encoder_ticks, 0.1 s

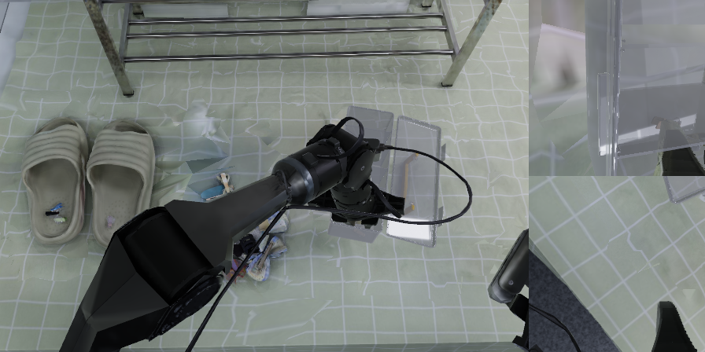R joints -3 41 -35 11 66 -61, 153 -271 161, 39 12 -91, 78 -57 26, 31. L joints -49 128 -104 -13 57 -34, 291 -110 42, -2 -28 -96, -21 -94 28, 20. Camera 9 49 761, 45 0 -89, -1 -100 0
2014,2514,1645,2177,2796,1350,31,1491,3503,862,1904,2694,1663,20

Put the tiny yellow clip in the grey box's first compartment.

2014,2514,1645,2177,2796,1350,30,1491,3503,862,1904,2694,1663,35
